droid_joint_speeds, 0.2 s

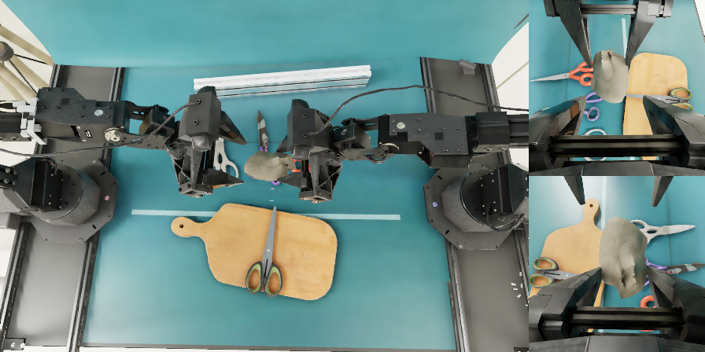R joints -5 -8 27 10 27 -12, 32 -21 218, 1 70 -71, 100 -2 -1, 52. L joints 7 -18 31 -15 29 18, 25 54 255, -4 -76 -65, -100 3 3, 69. Camera -168 2 806, 29 1 -96, 2 -100 -1

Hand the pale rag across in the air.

[0.00, 0.00, 0.00, 0.00, 0.00, 0.00, 0.82, 0.03, 0.11, -0.02, -0.10, -0.09, 0.18, 0.00]
